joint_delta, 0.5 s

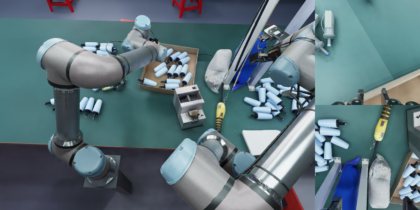R joints 46 -126 110 -95 -71 -41, 378 -379 429, 48 0 -88, -2 100 -1, 88. L joints 62 -61 90 -129 -79 94, 701 162 127, 24 9 -97, 85 -50 17, 29. Camera -169 36 988, 50 1 -86, 4 -100 0

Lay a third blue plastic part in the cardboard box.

L581215864427415926501
